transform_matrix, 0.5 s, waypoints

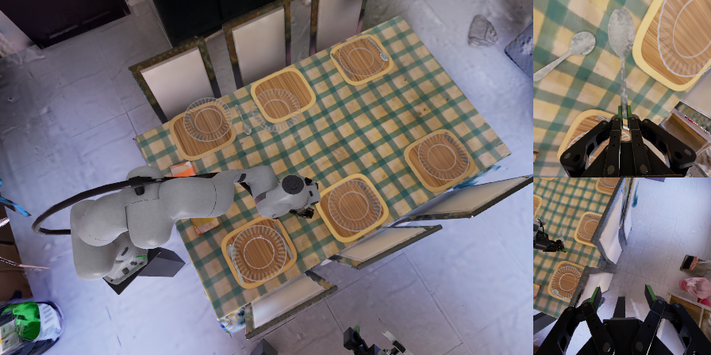R 354 -440 401, 48 1 -88, 2 -100 -1, 88. L 559 -46 81, 3 -16 -99, 26 -95 16, 11. Camera 282 -116 1412, 22 19 -96, 67 -75 0
right matrix: 0.875 0.015 0.483 0.354 0.010 -1.000 0.014 -0.440 0.483 -0.008 -0.875 0.401; gripper: 0.088
left matrix: 0.966 0.255 0.032 0.559 0.257 -0.953 -0.161 -0.046 -0.011 0.164 -0.986 0.081; gripper: 0.011

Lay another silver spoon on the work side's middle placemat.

left matrix: 0.580 0.783 0.225 0.584 0.814 -0.545 -0.201 -0.140 -0.035 0.300 -0.953 0.075; gripper: 0.000
